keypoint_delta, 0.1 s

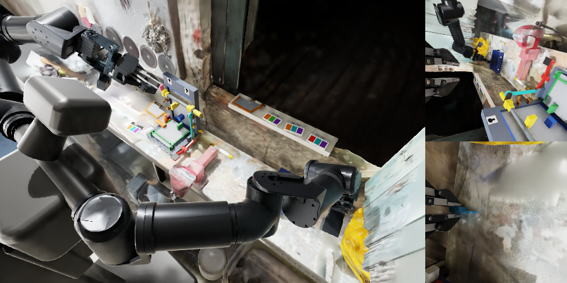R 424 796 369, 15 94 31, -88 -1 47, 12. L -189 456 607, 82 54 -18, 21 0 98, 20. Camera 824, 0 77 64, 100 0 0

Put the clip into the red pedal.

R500502502488500505511500493 L500500500501500504499501496
